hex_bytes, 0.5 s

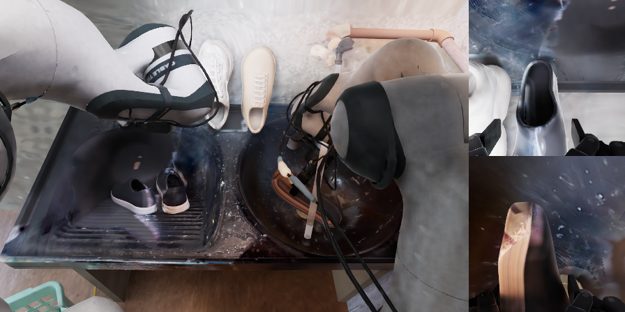R 218 822 502, -33 91 -25, 57 40 72, 69. L -167 566 632, 11 73 67, -99 5 10, 83. Camera 707, 2 79 61, 100 -2 0

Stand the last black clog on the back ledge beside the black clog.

803802802800800800AD58037FC805800800800112
